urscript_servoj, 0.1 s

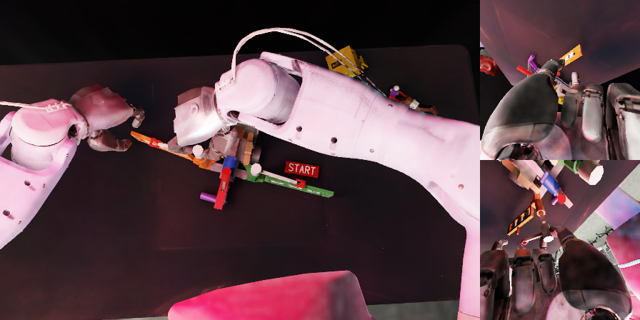R joints 102 -17 -20 75 -101 10 32, 421 81 187, -15 9 -98, -40 -91 -3, 16, tips -49 -76 197, -45 -100 197, -28 -75 101, -8 -76 93, 11 -84 84. L joints 81 -55 -2 80 -112 14 20, 493 219 120, -9 -9 -99, 91 -42 -5, 27, tips -48 77 195, -46 114 194, -28 79 97, -7 80 91, 12 87 82. Camera 240 24 946, 20 -2 -98, -11 -99 0
servoj([1.7786, -0.2884, -0.3498, 1.3011, -1.7652, 0.1762, 0.5660]) # right
rq_move(211) # right
set_thumb([-0.049, -0.076, 0.197]) # right
set_index([-0.045, -0.100, 0.197]) # right
set_middle([-0.028, -0.075, 0.101]) # right
set_ring([-0.008, -0.076, 0.093]) # right
set_little([0.011, -0.084, 0.084]) # right
servoj([1.4208, -0.9549, -0.0273, 1.4020, -1.9541, 0.2447, 0.3577]) # left
rq_move(185) # left
set_thumb([-0.048, 0.077, 0.195]) # left
set_index([-0.046, 0.114, 0.194]) # left
set_middle([-0.028, 0.079, 0.097]) # left
set_ring([-0.007, 0.080, 0.091]) # left
set_little([0.012, 0.087, 0.082]) # left

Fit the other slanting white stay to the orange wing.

servoj([1.7799, -0.2884, -0.3525, 1.3008, -1.7642, 0.1770, 0.5661]) # right
rq_move(255) # right
servoj([1.4225, -0.9491, -0.0354, 1.4004, -1.9912, 0.2153, 0.3572]) # left
rq_move(186) # left
set_index([-0.047, 0.114, 0.194]) # left
set_middle([-0.028, 0.079, 0.096]) # left
